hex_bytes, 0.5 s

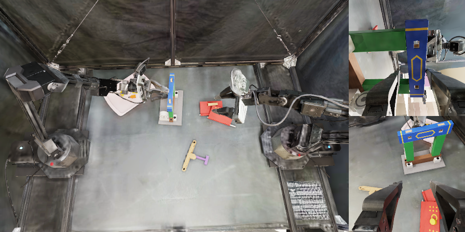R 158 668 300, -79 59 16, 25 6 97, 45. L -25 721 369, 99 -1 -12, -1 -100 -1, 44. Camera 869, 1 94 35, 100 -1 0

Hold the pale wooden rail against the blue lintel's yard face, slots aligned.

8384FF9E98FE8B18D54CE58887D62596F6867CC4BA
